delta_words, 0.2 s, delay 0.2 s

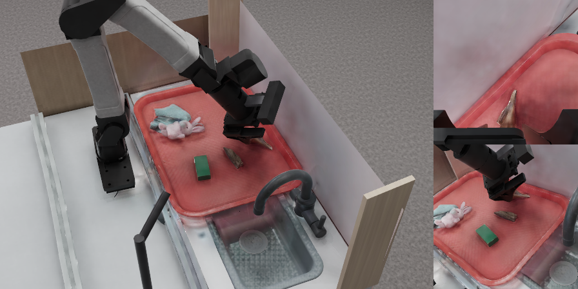R 75 864 902, 57 82 11, -33 35 -88, 54. Camera 904, 0 71 70, 100 0 0

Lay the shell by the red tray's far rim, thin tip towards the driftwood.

R right 2 down 6 ccw 1 tipleft 1 close 1
